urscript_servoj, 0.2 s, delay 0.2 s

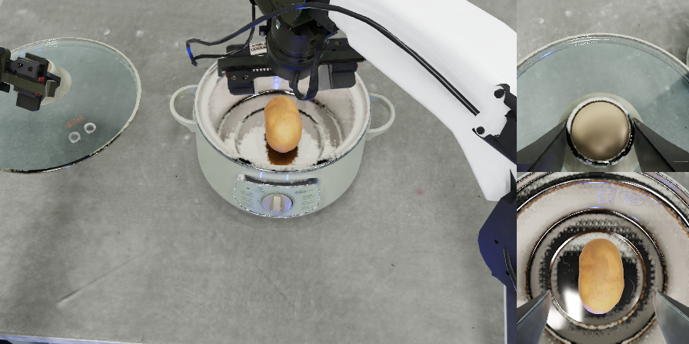R joints 40 119 115 -65 12 26, 400 -27 168, 37 6 -93, 18 -98 0, 74. L joints 4 75 58 -30 14 16, 370 283 189, 65 -20 -73, -30 -95 -1, 45. Camera -37 -32 625, 55 5 -83, 9 -100 0
servoj([0.6934, 2.0800, 2.0155, -1.1429, 0.2037, 0.4564]) # right
rq_move(41) # right
servoj([0.0639, 1.3043, 1.0114, -0.5227, 0.2423, 0.2850]) # left
rq_move(125) # left

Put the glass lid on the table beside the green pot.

servoj([0.6792, 2.0939, 1.8854, -1.0066, 0.1986, 0.4499]) # right
rq_move(39) # right
servoj([0.1228, 1.3450, 0.8051, -0.2829, 0.2768, 0.3111]) # left
rq_move(255) # left
